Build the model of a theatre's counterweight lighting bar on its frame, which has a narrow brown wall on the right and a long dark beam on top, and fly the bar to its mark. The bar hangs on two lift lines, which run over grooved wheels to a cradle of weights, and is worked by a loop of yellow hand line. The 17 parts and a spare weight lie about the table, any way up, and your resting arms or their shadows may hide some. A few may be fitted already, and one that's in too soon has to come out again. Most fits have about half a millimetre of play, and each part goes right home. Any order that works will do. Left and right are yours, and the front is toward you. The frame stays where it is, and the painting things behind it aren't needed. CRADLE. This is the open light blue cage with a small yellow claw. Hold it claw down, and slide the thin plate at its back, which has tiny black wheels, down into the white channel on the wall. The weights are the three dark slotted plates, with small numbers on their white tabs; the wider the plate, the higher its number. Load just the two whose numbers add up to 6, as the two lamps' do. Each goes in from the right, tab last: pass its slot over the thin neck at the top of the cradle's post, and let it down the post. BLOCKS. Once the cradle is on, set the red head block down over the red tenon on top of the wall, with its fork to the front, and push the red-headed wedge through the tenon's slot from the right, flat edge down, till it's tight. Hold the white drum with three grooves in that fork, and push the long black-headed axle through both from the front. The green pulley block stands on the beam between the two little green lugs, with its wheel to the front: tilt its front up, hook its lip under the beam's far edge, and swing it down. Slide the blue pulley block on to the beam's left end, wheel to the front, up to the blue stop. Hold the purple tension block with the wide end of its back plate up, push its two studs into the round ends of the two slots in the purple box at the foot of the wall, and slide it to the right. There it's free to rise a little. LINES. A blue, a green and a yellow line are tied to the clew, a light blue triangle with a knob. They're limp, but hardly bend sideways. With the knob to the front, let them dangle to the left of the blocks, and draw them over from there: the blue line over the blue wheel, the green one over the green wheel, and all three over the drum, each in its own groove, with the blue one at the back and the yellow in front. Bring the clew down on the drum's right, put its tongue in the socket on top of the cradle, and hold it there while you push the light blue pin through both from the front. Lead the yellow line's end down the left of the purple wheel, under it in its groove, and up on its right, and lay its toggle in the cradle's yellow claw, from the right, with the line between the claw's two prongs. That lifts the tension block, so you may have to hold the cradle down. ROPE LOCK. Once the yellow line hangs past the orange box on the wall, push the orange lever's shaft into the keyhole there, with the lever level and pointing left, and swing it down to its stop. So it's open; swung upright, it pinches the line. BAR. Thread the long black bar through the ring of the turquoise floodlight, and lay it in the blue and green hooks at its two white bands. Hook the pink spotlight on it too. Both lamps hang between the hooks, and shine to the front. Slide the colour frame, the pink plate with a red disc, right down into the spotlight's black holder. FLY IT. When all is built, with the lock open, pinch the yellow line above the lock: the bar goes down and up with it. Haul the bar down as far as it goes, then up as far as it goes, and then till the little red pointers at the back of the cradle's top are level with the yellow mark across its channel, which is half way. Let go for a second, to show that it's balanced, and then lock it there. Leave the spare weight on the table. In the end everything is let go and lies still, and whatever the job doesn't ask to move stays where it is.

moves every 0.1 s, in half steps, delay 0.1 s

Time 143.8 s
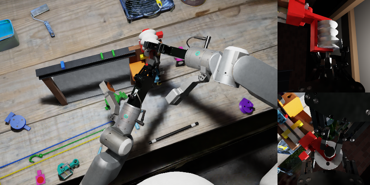C567 R513667360433551554432429482056e626660295 L515667348544464582454412486015e449731235

L495500517
L492500514
L490502512499498498490e510502501
L490504512e513502500
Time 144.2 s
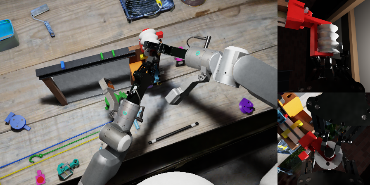C567 R513667360433551554432429482056e626660295 L514667350544463582453413486015e450730236

L488504511498496499490
L489504509
L489504507
L494502505
L498500501500500500490
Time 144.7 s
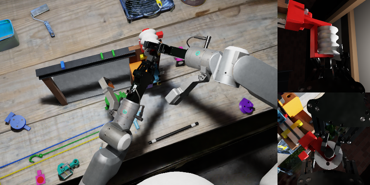C567 R513667360433551554432429482056e626660295 L514667351543464583453413486015e451730236

L498502501
hold
hold
hold
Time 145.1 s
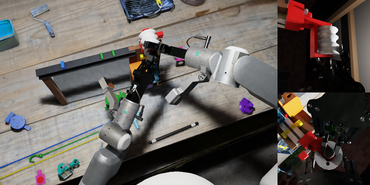C567 R513667360433551554432429482056e626660295 L514667351544463582453413486015e451730236

hold
R498502499500498500514 L498502501500498500514
R500502500500498500512 L498500501500498500512
R500502500500500500510 L499500502500500500509
R499492502
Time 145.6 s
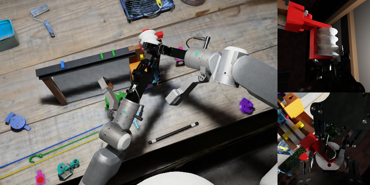C567 R513668360433552554431430482066e626661295 L514667351543463583453413486026e451730236

R500494500
R500494500
hold
hold
